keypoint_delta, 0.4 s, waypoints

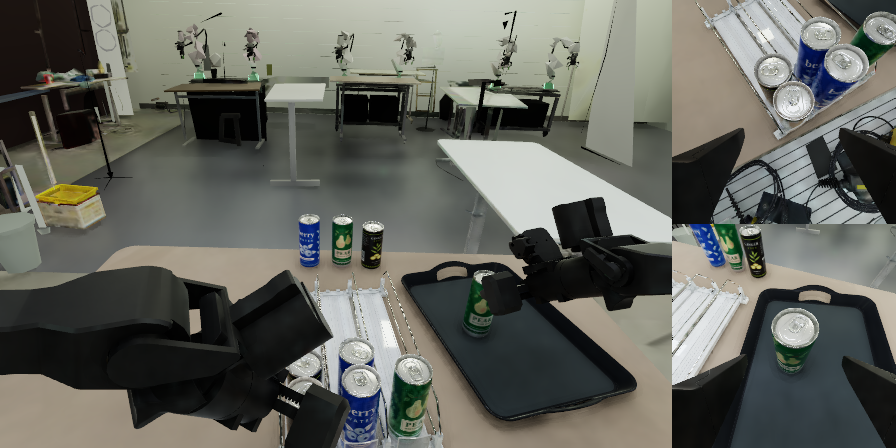R 311 409 537, -26 67 70, 94 0 35, 86. L -59 386 290, 23 83 50, 89 3 -45, 86. Camera 552, 1 47 88, 100 -2 0

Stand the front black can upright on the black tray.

R500500500500500500500500500 L525564545497504496495505493
